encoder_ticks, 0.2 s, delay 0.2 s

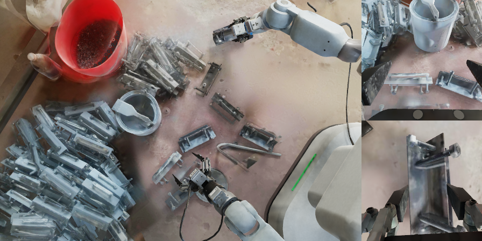R joints -43 63 15 54 -27 -12 -45, 554 -348 49, 43 19 -89, 78 -57 26, 54. L joints 92 -70 -26 -115 -17 28 -5, 422 219 231, 80 -11 -58, -14 -99 -1, 101. Camera 439 197 1508, 6 -8 -100, -83 -56 0
1555,2760,2218,2659,1742,1908,1534,54,3095,1255,1756,740,1853,2369,1990,101

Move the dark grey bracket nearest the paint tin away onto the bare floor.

1569,2773,2212,2615,1737,1934,1552,13,3095,1255,1756,740,1853,2369,1990,101
